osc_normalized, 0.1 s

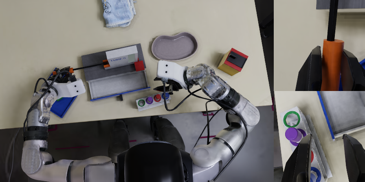R 252 -48 125, 2 72 -69, 98 -15 -14, 28. L 331 260 75, 69 -29 -66, -71 -10 -70, 18. Camera 114 31 921, 15 -1 -99, -7 -100 0

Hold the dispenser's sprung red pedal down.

[0.050, 0.030, -0.005, 0.038, 0.051, -0.094, 0.29, 0.000, 0.000, 0.000, 0.000, 0.000, 0.000, 1.00]
